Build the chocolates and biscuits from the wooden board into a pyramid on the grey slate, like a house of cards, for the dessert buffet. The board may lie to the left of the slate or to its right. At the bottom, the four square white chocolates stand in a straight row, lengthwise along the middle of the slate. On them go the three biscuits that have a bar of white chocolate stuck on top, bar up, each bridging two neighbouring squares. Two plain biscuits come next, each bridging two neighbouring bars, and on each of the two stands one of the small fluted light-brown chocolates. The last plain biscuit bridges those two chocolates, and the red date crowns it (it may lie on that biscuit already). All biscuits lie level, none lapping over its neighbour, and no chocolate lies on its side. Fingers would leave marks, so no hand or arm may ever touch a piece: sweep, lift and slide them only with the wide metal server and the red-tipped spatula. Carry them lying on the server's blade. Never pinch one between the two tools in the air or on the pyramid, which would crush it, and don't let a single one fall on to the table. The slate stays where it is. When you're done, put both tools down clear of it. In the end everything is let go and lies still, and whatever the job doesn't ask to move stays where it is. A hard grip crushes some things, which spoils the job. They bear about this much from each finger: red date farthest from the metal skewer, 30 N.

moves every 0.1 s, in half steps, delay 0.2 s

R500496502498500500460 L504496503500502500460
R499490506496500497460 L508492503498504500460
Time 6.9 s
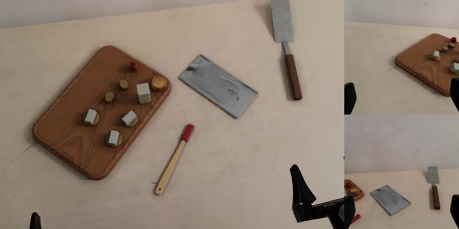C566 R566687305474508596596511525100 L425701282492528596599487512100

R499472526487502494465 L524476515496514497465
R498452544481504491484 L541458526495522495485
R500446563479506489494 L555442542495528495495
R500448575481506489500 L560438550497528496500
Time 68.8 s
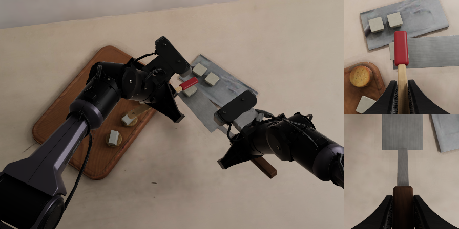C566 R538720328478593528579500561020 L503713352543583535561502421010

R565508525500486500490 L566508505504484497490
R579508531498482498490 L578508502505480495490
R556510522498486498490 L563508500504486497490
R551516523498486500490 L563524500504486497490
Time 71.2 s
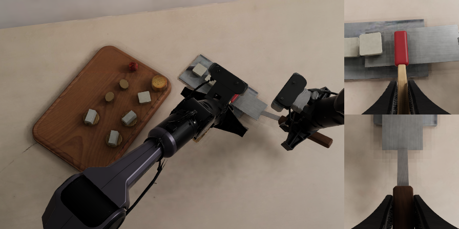C566 R565730342472593524562499578020 L529732352537580547577502436010

R506514497 L499512504
R504512497 L500510502
R503508496 L500510502
R501504496 L500506500
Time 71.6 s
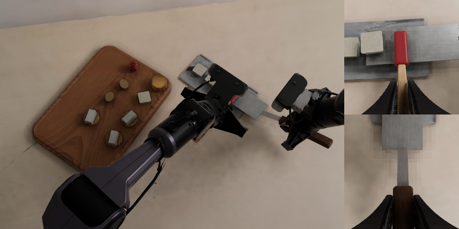C566 R565731342472593524563499578020 L529733352537580547577502436010

hold
hold
hold
hold
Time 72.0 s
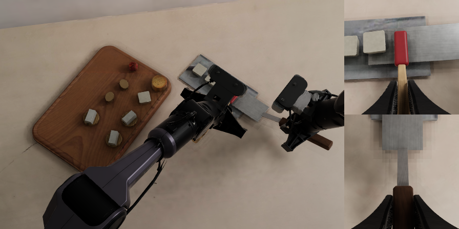C566 R566732341472593523563500577020 L529734352537580547577502436010

R500500502 L498502502
L496506503500498500490
R501502504 L493512507
R501504504 L491518507500496500490
R501504504 L491518505
R501502504 L496516503
L497510504
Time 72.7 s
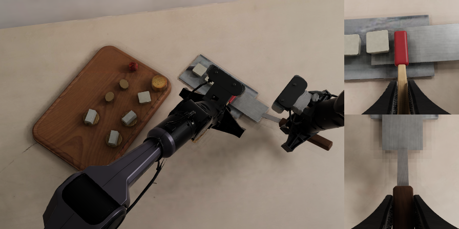C566 R566732341472593523564500577020 L528736353537580548577502437010

L498504502
hold
hold
hold
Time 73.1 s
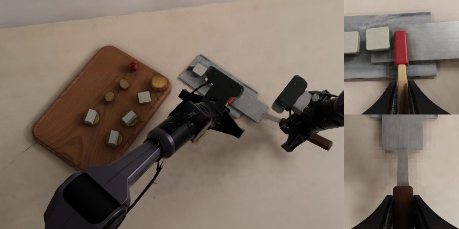C566 R566733342472593523564500577020 L528737353537580548577502437010

hold
R500494502 L496502501
R501488504504500501490 L496502503
R504490501 L496502503
R507492495 L496502503
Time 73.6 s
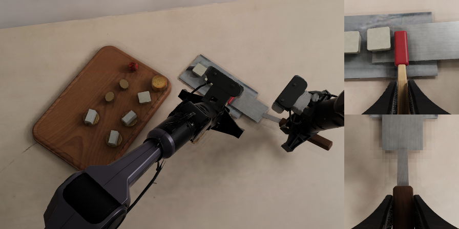C566 R566733342472593523563500577020 L528737353536580548578502437010

R507492491502504500490 L496502501
R508492487
R508494487
R510494485502504500490
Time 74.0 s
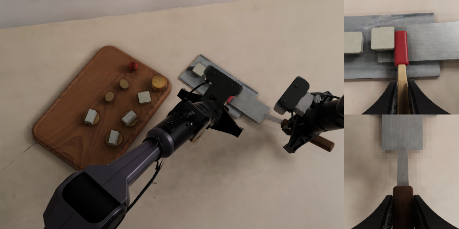C566 R567732340472593523564500577020 L528736354536580548578502438010

R510494485502504500490
R510494485502504500490
R508496485502504500490
R508496485502504498490
